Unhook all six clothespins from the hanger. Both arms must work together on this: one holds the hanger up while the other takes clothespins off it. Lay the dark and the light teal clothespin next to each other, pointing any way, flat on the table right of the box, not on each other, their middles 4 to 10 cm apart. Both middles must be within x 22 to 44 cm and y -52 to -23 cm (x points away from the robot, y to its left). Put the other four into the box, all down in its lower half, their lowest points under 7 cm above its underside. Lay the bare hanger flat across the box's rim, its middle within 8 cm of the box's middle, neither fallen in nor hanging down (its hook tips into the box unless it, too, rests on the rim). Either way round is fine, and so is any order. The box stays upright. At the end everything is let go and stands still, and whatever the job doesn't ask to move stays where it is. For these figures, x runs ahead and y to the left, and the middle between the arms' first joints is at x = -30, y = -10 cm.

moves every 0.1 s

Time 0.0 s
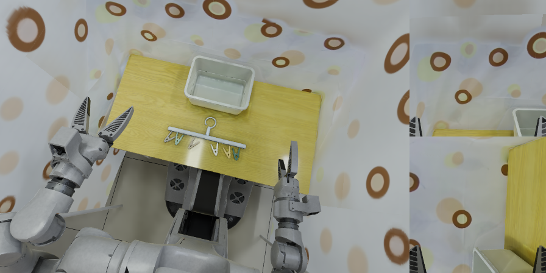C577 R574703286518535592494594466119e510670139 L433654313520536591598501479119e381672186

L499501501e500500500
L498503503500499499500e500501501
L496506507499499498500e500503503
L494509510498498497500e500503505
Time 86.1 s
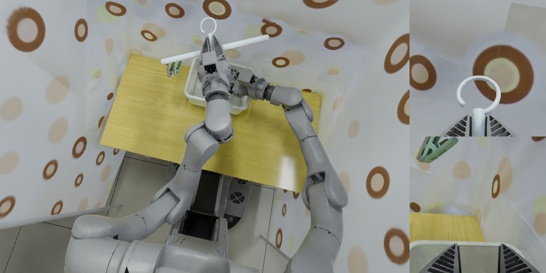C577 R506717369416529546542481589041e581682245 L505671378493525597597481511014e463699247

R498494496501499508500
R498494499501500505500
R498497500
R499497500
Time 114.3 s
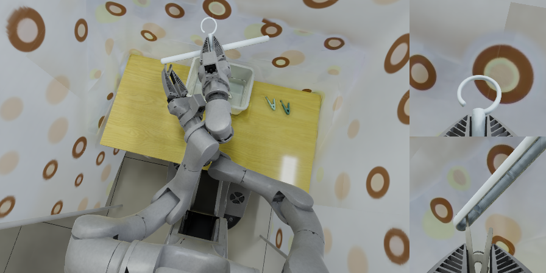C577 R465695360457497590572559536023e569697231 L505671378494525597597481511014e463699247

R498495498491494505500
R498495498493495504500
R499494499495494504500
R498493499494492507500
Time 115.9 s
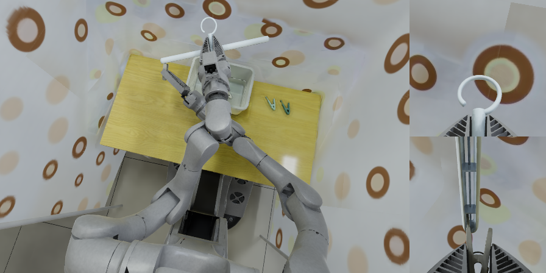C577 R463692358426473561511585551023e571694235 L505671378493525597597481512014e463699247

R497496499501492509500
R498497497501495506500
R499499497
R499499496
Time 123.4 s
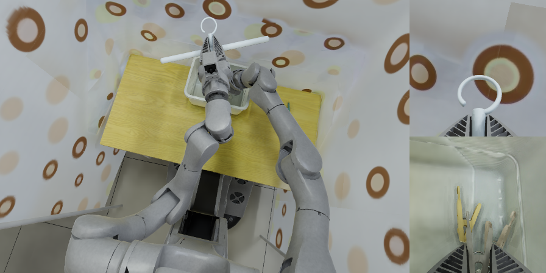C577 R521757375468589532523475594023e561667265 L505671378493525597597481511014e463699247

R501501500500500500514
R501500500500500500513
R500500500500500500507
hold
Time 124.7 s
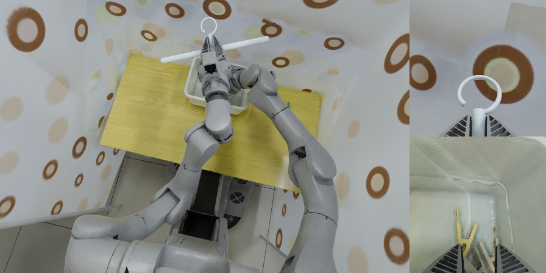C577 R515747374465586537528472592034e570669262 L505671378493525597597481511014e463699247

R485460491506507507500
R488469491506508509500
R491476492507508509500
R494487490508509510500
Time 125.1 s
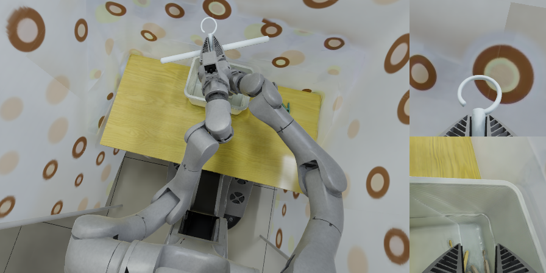C577 R509729372459575552544466583034e578675253 L505671378493525597597481511014e463699247

R495491490508510511500
R496497488507510511500
R495496489508509512500
R494496489508509512500
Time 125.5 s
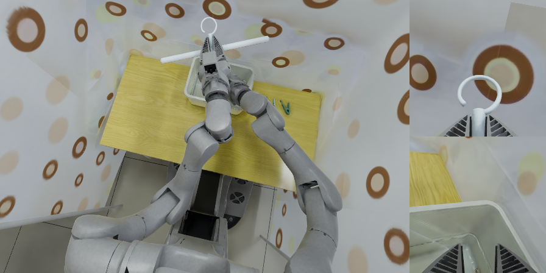C577 R507723370456559568560464571034e579687240 L505671378493525597597481511014e463699247

R493496489508510512500
R492495489508510512505
R490494489508509512505
R491493490508508511500
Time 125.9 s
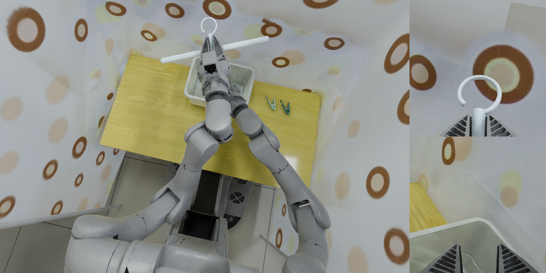C577 R505719367458543580575466557038e574698226 L505671378493525597597481511014e463699247

R493492492508508511500
R496495495506506508500
R498498496503504505500
R502498499502503502500
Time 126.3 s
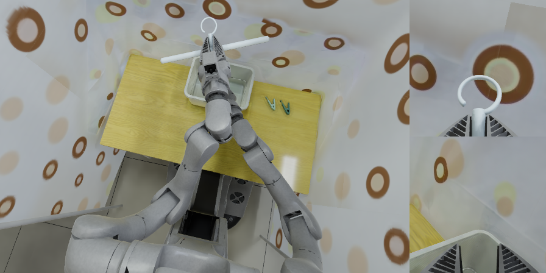C577 R502717365460533585582471550038e570703217 L505671378493525597597481511014e463699247

R503498501
R503499501
R503499501
R503499502
R503498502
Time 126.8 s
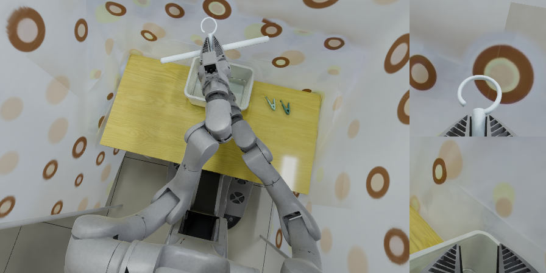C577 R502716365460532586582471549038e569703216 L505671378493525597597481511014e463699247

R503499501
R502500501
hold
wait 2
R502498499500501501500e498501497
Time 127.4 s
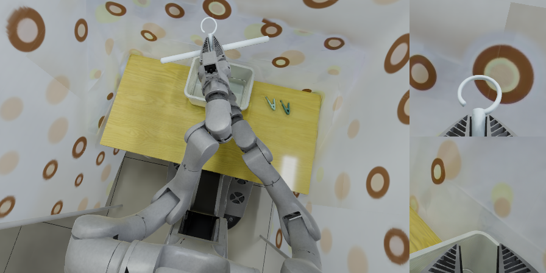C577 R503716365461532586583471548038e568703215 L505671378493525597597481511014e463699247

R507493495500502505500e494505488
R515488489500505510500e487509476
R525489481499508514500e481511464
R540492474498510515500e477511454
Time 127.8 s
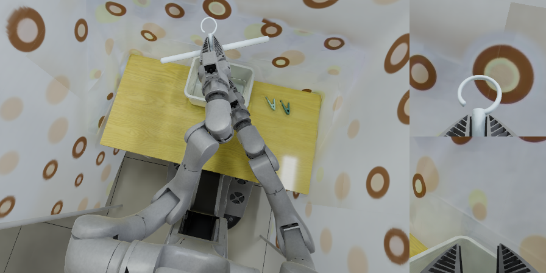C577 R512710363465526590589480541038e565706208 L505671378493525597597481511014e463699247

R556498468498513515500e474508446
R572507460497516513500e473504440
R582515451496517511500e474499437
R584520443495517507500e476493438
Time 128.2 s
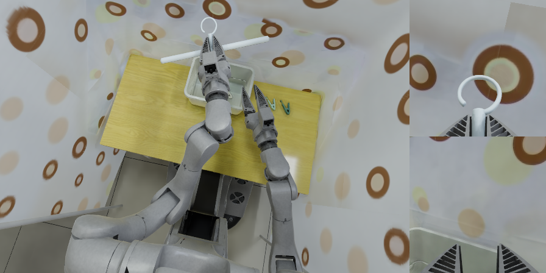C577 R548709347485523596599498516038e554707184 L505671378493525597597481511014e463699247

R578522440494516504500e478489442
R567521443494514501500e481487451
R550518452495510500500e486488461
R528512468497506500500e491491475
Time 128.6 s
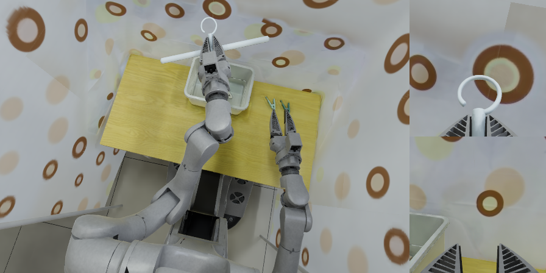C577 R574715328502529596600500498038e548704167 L505671378493525597597481511014e463699247

R508505486e496496489
R500502497
hold
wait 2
L505507502499502501490e497500502
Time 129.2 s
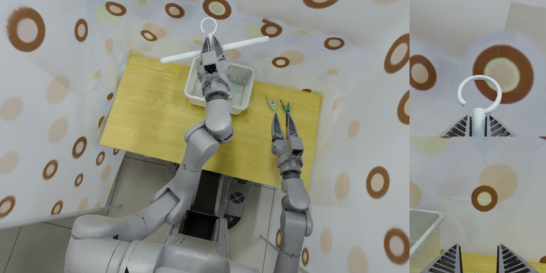C577 R576717325504530595600500496038e547702164 L506672378494525597598481511014e463699247

L517526505495507504490e490501508
L529550508491513507490e480501516
L530569509487516510490e471500522
L523581506485517512490e466497526
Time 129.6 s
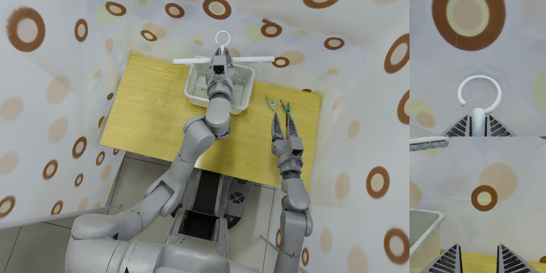C577 R576717325504530595600500496039e547702164 L518694380510539591599490494014e455698253

L511581503484516511490e464495526
L499573500485514509490e466493523
L491555499488510507490e472493519
L491534499492506505490e483494512
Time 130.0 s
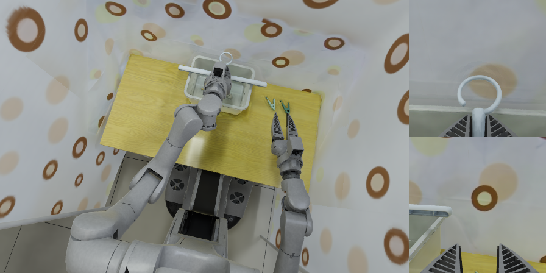C577 R576717325504530595600500496039e547702164 L520721379520558579597498477014e443696261

L494513501497502503490e493497506
L498502501
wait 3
L499502499
L500503499
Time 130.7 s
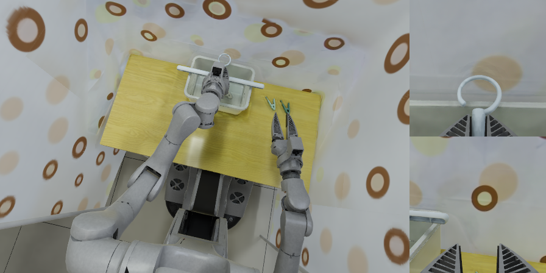C577 R576717325504530595600500496039e547702164 L519723379520559578597499476014e442696262

L500503499
L500503499
L500503499
L500503500e506503494
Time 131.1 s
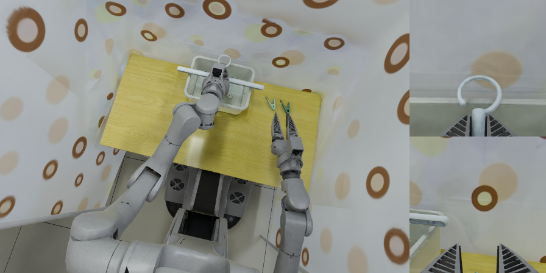C577 R576717325504530595600500496039e547702164 L518724379520559578597499476014e442696262

L500503500e507504493
L503503497
L502502498
L500502499
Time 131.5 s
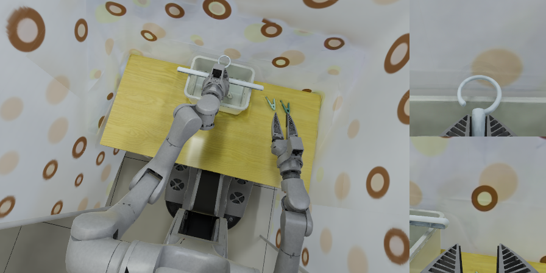C577 R576717325504530595600500496039e547702164 L519725378520560578597499476014e443697260

L501502499
L501502500
L501502500501499500490
L501503500
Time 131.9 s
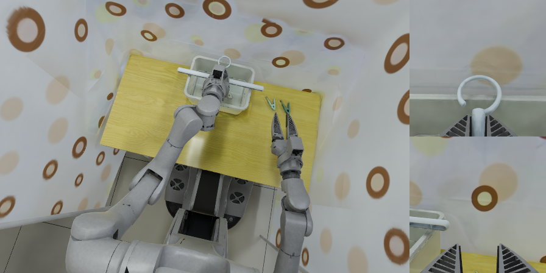C577 R576717325504530595600500496039e547702164 L519726378519559578597499476014e443697260

L500502500
L499502500
L499502500
L500502500e505502496
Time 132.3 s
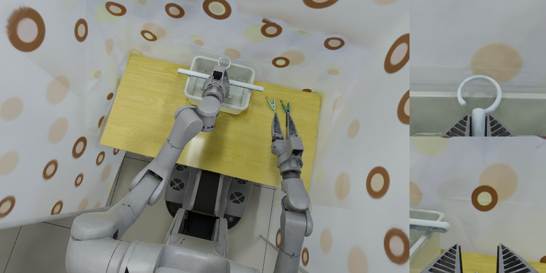C577 R576717325504530595600500496039e547702164 L519727378519559578597499477014e443697259

L500502500e505502495
L502504498
L500504499
L500503500
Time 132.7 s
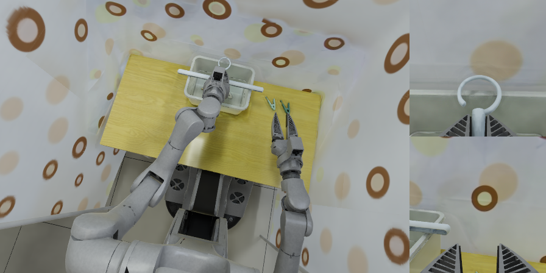C577 R576717325504530595600500496039e547702164 L519728377519559578597500477014e444698258

L500502501
L500502501
L500502501
L500502500
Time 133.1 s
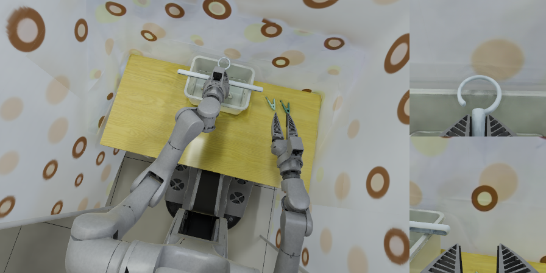C577 R576717325504530595600500496039e547702164 L519728378519559578597500477014e444698258

L501503500
L501504500
L501505499
L501504499
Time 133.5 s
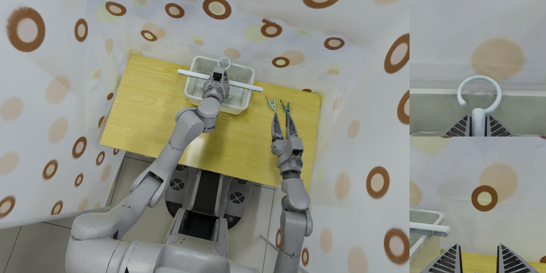C577 R576717325504530595600500496039e547702164 L519729378519559579597500477014e444698258

L501505499
L500505499
L500500500
hold
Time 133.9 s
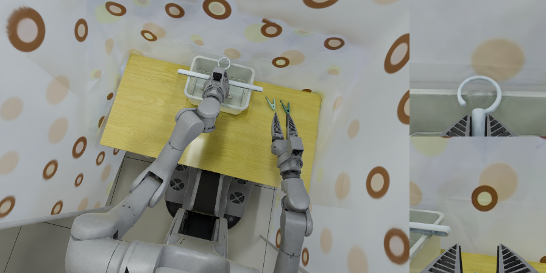C577 R576717325504530595600500496039e547702164 L519729378519559579597499477014e443698258

hold
hold
hold
L500501500500500500532
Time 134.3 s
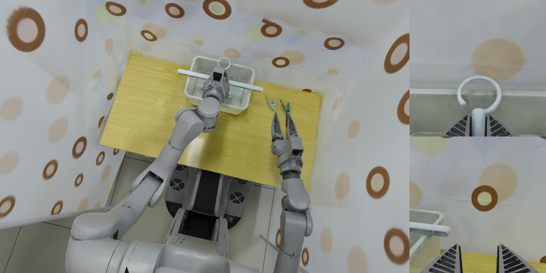C577 R576717325504530595600500496039e547702164 L519729378519559579597499477017e444698258

L500501500500500500532
L500501500500500500525
L500500500500500500505
hold
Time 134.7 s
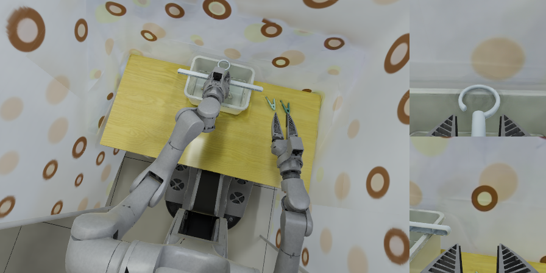C577 R576717325504530595600500496039e547702164 L519729378519559578597500477044e443699257

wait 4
L499491496504500499500
L498482492507500498500
L496469485512500497500
L494459480516500497500
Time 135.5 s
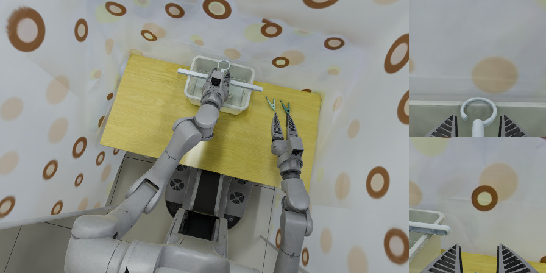C577 R576717325504530595600500496039e547702164 L518719374521548585597500477044e439701252

L495466482513500497500
L495477487509499498500e490507479
L498488493505500499500e497504487
L502497495
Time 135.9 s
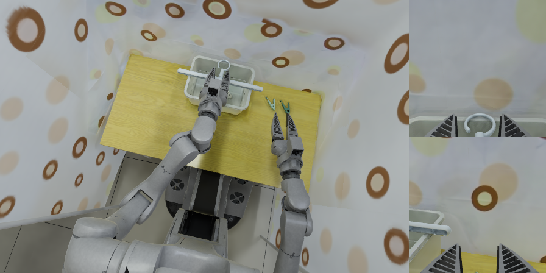C577 R576717325504530595600500496039e547702164 L517711370521538590597500477044e435704245

L501498499
L500498501
L500498501
L499498501
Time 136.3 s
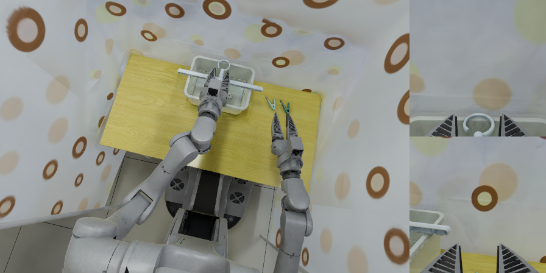C577 R576717325504530595600500496039e547702164 L517711369522538590597500477044e435704245

hold
hold
hold
hold
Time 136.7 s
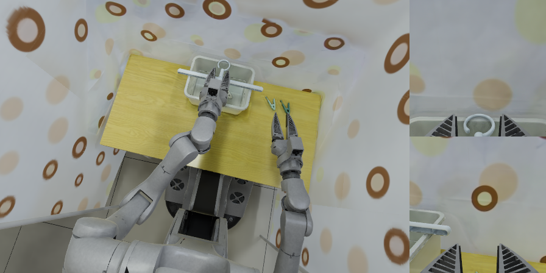C577 R576717325504530595600500496039e547702164 L517711369522538590597500477044e434704245

hold
hold
hold
hold
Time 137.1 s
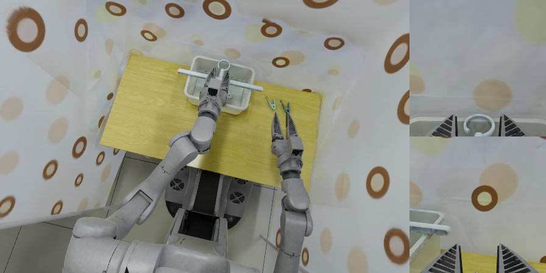C577 R576717325504530595600500496039e547702164 L517711370522537590597500477044e434704245

done
